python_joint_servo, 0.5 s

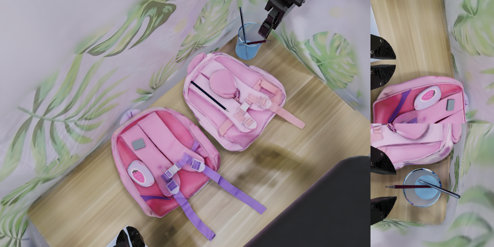R joints -42 -65 42 -76 -72 80 -1, 385 -509 178, 5 1 -100, 5 -100 -1, 36. L joints 34 50 -24 -131 43 23 35, 255 184 125, 65 -16 -75, -24 -97 0, 9. Camera 177 48 987, 21 -20 -96, -70 -71 0
right.servo_j([-0.735, -1.131, 0.730, -1.320, -1.262, 1.403, -0.011])
right.gripper.move(0.036)
left.servo_j([0.602, 0.880, -0.424, -2.284, 0.756, 0.405, 0.617])
left.gripper.move(0.009)

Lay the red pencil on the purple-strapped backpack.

right.servo_j([-0.752, -1.089, 0.787, -1.254, -1.190, 1.353, 0.052])
left.gripper.move(0.008)
